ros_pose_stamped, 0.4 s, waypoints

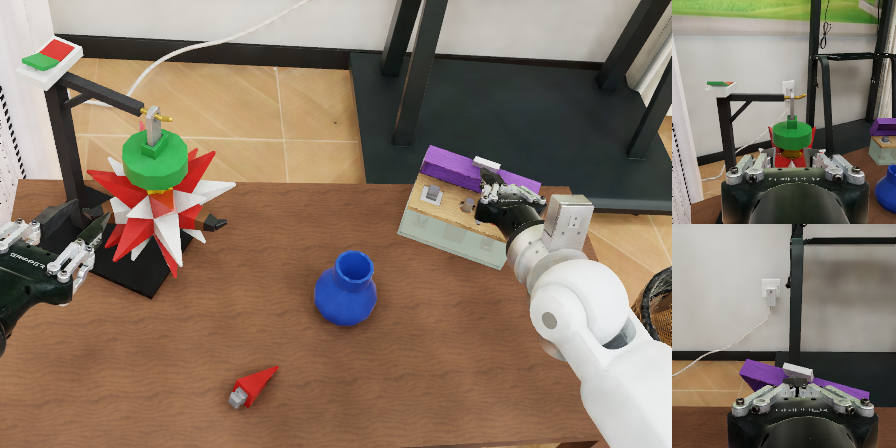R 616 -210 422, 94 -2 -34, -2 -100 0, 0. L 469 295 525, 86 -44 -26, -45 -89 0, 35. Camera 3 199 1130, 58 -21 -79, -13 -98 16
right_pose: {position: {x: 0.6164, y: -0.2099, z: 0.4217}, orientation: {x: 0.820, y: -0.006, z: 0.573, w: 0.006}}
right_gripper: {position: 0.0000}
left_pose: {position: {x: 0.4686, y: 0.2948, z: 0.5248}, orientation: {x: 0.771, y: -0.184, z: 0.594, w: 0.140}}
left_gripper: {position: 0.0352}

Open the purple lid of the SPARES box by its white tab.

right_pose: {position: {x: 0.6563, y: -0.2283, z: 0.4252}, orientation: {x: 0.820, y: -0.006, z: 0.573, w: 0.006}}
left_pose: {position: {x: 0.4642, y: 0.2814, z: 0.5076}, orientation: {x: 0.769, y: -0.201, z: 0.586, w: 0.155}}
left_gripper: {position: 0.0360}
